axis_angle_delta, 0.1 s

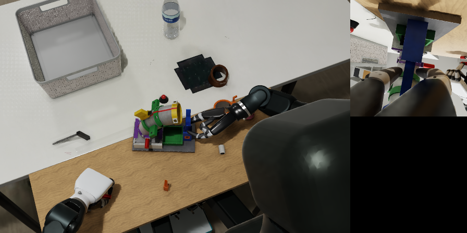R 462 -50 80, 42 82 -39, -91 39 -18, 19, tips -21 56 216, -14 91 210, -21 60 145, -42 70 137, -64 81 133. L 358 245 36, -16 -30 -94, 82 -57 4, 11, tips 25 101 183, 18 135 181, 26 99 132, 45 106 120, 66 117 112. Camera -4 184 1107, 44 -18 -88, -38 -93 0

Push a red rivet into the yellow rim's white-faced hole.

right position: 0.0 0.0 0.0; rotation: -0.68 0.51 -0.53 0.1; gripper: 2.8; thumb: 0.0 0.1 0.0; index: 0.0 -0.1 0.0
left position: 3.4 -0.6 1.1; rotation: 0.21 0.02 -0.98 6.0; gripper: 0.0
